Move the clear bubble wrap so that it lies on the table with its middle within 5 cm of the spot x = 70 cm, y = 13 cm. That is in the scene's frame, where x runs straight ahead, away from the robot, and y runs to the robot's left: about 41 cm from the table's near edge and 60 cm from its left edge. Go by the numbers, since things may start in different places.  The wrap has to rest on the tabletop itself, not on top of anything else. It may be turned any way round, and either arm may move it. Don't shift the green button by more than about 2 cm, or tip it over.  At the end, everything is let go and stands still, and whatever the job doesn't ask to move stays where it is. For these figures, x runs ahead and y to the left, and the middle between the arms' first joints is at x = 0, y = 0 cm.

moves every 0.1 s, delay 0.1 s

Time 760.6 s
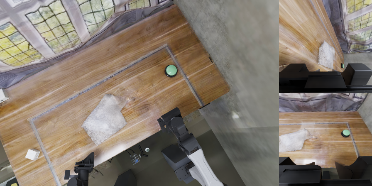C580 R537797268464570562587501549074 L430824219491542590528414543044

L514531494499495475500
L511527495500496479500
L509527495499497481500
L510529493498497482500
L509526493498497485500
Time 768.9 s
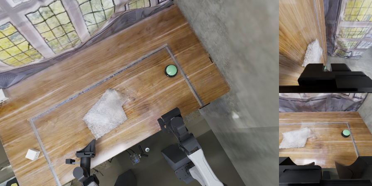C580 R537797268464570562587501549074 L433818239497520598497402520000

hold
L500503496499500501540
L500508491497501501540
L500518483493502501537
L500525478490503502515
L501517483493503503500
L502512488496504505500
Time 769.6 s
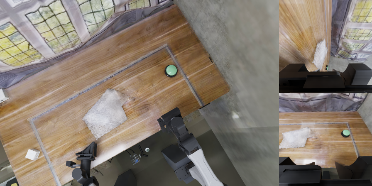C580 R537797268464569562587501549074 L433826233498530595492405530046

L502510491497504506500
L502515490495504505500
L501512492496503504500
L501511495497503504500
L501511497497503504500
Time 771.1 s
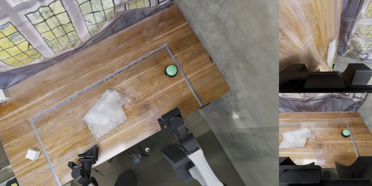C580 R537797268464569562587501549074 L434838228502541591495409541046

L499499503501501503500
L499498503501501503500
L499498503500501503500
L499498503500501503500
L499498503501501503500
L499497503501501504500
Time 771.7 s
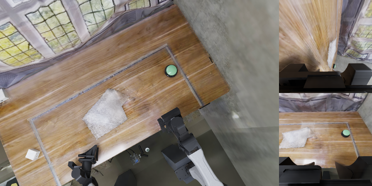C580 R537797268464569562587501549074 L434838228502541591495409541046

L499497503501501504500
L499497503501501503500
L499497503501501503500
L499497503501501503500
L498499508501501503500
L498500513501501503500
L497501521501501503500
L495498529501500504500
L495496536502500505500
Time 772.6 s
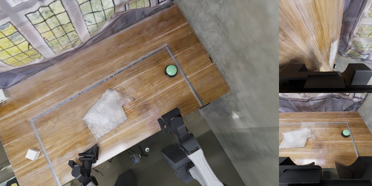C580 R537797268464569562587501549074 L434841230503542591495409542046

L494496538502499504500
L494497535502498503500
L495496532501498502500
L496496529
L497496528
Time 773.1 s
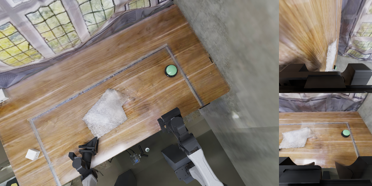C580 R537797268464569562587501549074 L433841241503541591498409541045

L498496525
L498496522
L497496516500498501460
L497496512501498501460
L498496509501498501471
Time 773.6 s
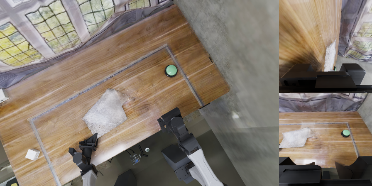C580 R537797268464569562587501549074 L433841246503541591498409541021

L498496509501498501489
L499499508499499501491
L499499507499499501491
L499499507500499502491
L500492507501499502491
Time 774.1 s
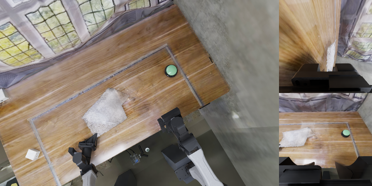C580 R537797268464569562587501549074 L432840247503540592498408540010

L500485507503499502491
L500472507507499501491
L500459507510499502491
L501448505513499501492
L501442504515499501493
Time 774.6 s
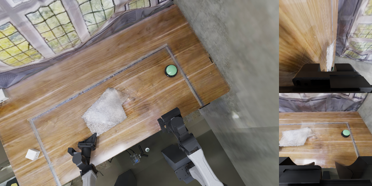C580 R537797268464569562587501549074 L432836248502535594497406535008

L503441502514500501494
L505441501512501500494
L505456501509501500494
L504472500506501500495
L503487500504501500495
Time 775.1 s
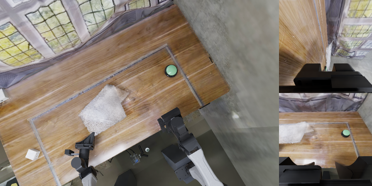C580 R537797268464569562587501549074 L432821249501523597498403523007

L503492500503501501495
L503494500
L503496500
L503496500
L503496500
L503496500
L503496500
L502496500
L502495500
L502495500
L502495500
L501495500
L501495500
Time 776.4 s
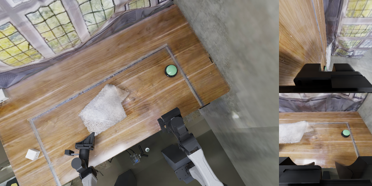C580 R537797268464569562587501549074 L432819249501521598498402521007

L501495500
L496494503501498500495
L491494505501497500495
L476493511501493500495
L463492517501489501495
L461492518501489501495
L455500519500487501495
L452507519499486500495
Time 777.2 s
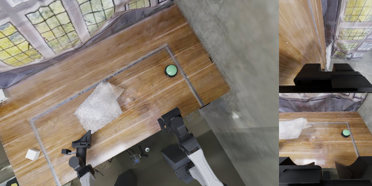C580 R537797268464569562587501549074 L426817253496519598497402519006

L447510521499484500495
L458507515499487500495
L460512515500487500495
L459518516500487500495
L458523516500487500495
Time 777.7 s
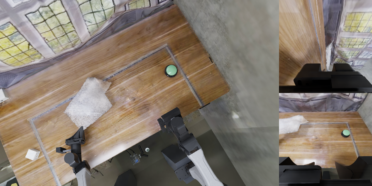C580 R537797268464569562587501549074 L413820259484520597495402519006

L463528512498489500495
L469526509498491500495
L475523508498493501495
L480514506499494501495
L483513505499495501495
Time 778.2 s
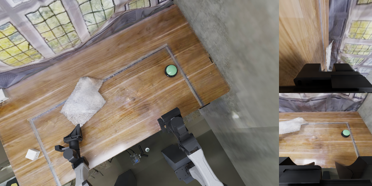C580 R537797268464569562587501549074 L406832262476524594491403522006

L484511504499496502495
L485512504499496502495
L486513503499496502495
L486512503499496502495
L486509503499496502495
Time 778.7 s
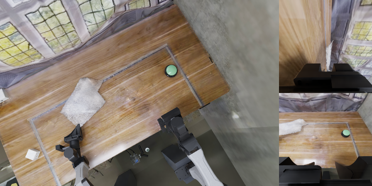C580 R537797268464569562587501549074 L405836262475525594490403524006

L487509504499497502495
L487511503498497502495
L487513503498497502495
L487512502498497502495
L488510502498497502495
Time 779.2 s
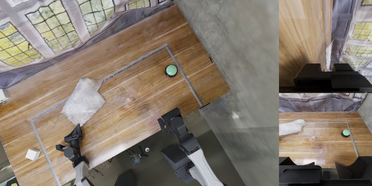C580 R537797268464569562587501549074 L405838263475526593490403524006

L488509502498497502495
L488508502498497502495
L488508502499497502495
L488508502499497502495
L488508502498497502495
L488508502498497502495
L488508502498497502495
L488508502498497502495
L488508502498497502495
L488508502498497502495
L488508502498497502495
L490507500498497502495
L492507499498497502495
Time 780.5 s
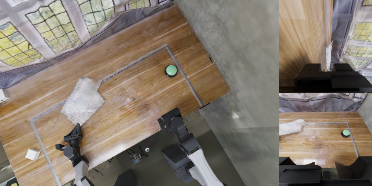C580 R537797268464569562587501549074 L403838263475526593490403524006

L494505499499498501495
L495505499
L495505499
L496505499
L496505499
L496505499
L496504499
L496504499
L497504499
L497503499
L497503499
L497503499
L497503499
L497503499
L497503499
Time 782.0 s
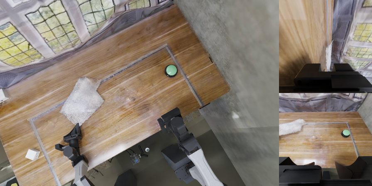C580 R537797268464569562587501549074 L402839263474526593490404524006

L497502499
L498501499
L498501499
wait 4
L500501500499499501517
L499501500499499501517
L501500496498499500521
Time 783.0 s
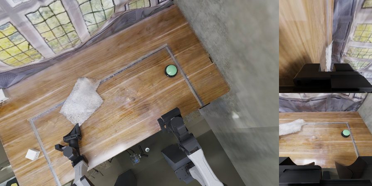C580 R537797268464569563587501549074 L401840263472527592491404525017

L506497493498501498500
L511492483497502497500
L515487473496502497500
L519476463495503496500
L520464461495503497500
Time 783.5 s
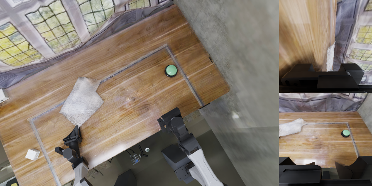C580 R537797268464569563587501549074 L401843257470534589488406532027

L520446463496504498513
L521428468499505500513
L520415476501505501538
L517433487504505502533
L516436490503505501520
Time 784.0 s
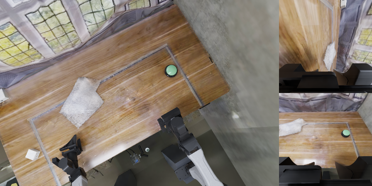C580 R537797268464569563587501549074 L404828242470548582483412545065

L515449493502505499500
L512445496505505501500
L507449504510505504500
L508461505510505503500
L510475505508504501500
